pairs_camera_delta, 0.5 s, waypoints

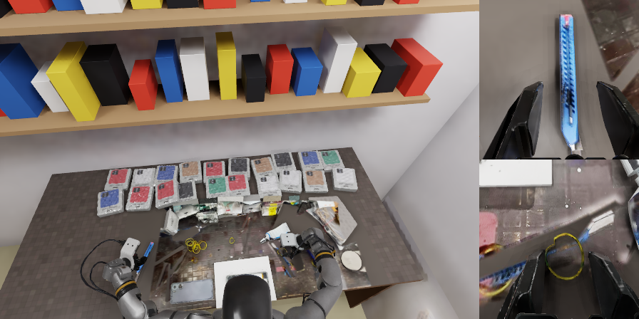R 185 386 1067, -56 57 61, -9 -77 64, 35. L -400 394 1018, 16 11 98, 96 21 -18, 41. Camera 1079, 0 -64 -77

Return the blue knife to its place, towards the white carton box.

R: position x=+2 y=-3 z=-4 rotation rx=+0.1 ry=+0.2 rz=+0.2 grip=-2 | L: grip=-1
